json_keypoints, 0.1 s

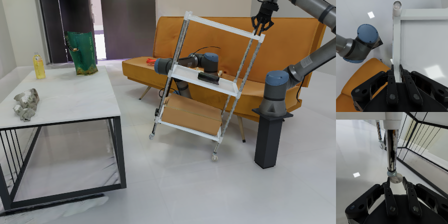R 520 -203 141, 71 55 -44, 69 -66 28, 40. L 21 200 779, 29 -4 -95, 85 -44 28, 18. Camera 1017 1517 910, -30 -88 -36, -95 32 -1
{"right": {"points": [435.0, -269.2, 194.3, 499.2, -183.0, 132.9, 540.8, -222.8, 149.9]}, "left": {"points": [-14.4, 204.8, 893.2, 37.2, 191.3, 784.0, 4.5, 208.0, 773.2]}}

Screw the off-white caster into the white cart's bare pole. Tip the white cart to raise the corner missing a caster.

{"right": {"points": [436.9, -269.3, 196.2, 514.4, -195.7, 140.7, 528.7, -209.2, 146.6]}, "left": {"points": [-14.5, 204.8, 893.5, 29.5, 195.2, 781.8, 12.1, 204.1, 776.0]}}
